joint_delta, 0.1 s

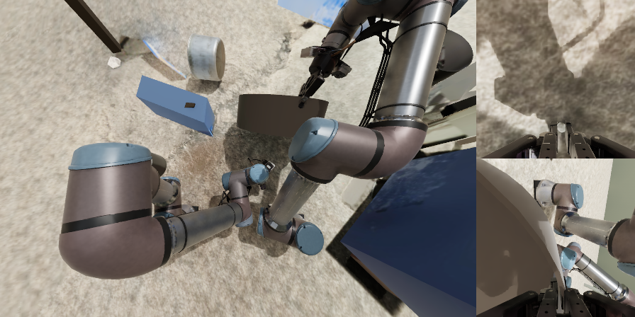R joints 77 -53 40 -16 -78 -98, 489 -221 396, -78 41 -47, -52 -2 85, 6. L joints 14 -73 130 -154 -89 -5, 250 -126 8, 5 -13 -99, 94 35 0, 12. Camera 152 -31 837, 25 5 -97, 6 -100 -4

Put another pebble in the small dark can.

R500502502497502500494 L500494502504500500488
